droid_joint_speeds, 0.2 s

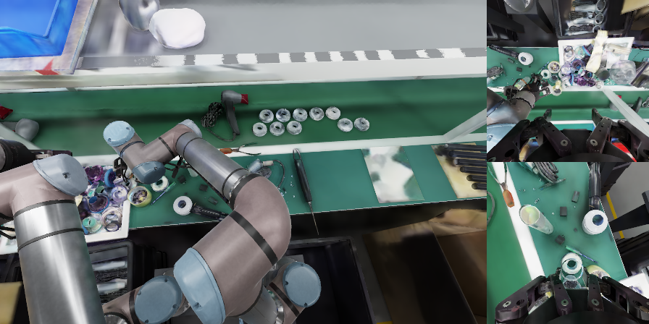R joints 127 -63 89 -115 -90 -32, 430 284 116, 0 -1 -100, -94 34 0, 49. L joints 111 -111 106 -109 -97 20, 375 456 408, 44 2 -90, 0 100 3, 87. Camera 73 -3 968, 41 -8 -91, -9 -99 5

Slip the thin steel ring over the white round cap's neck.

[0.00, 0.14, 0.12, -0.26, 0.00, 0.00, 0.90, 0.00, 0.00, 0.00, 0.00, 0.00, 0.00, 0.00]
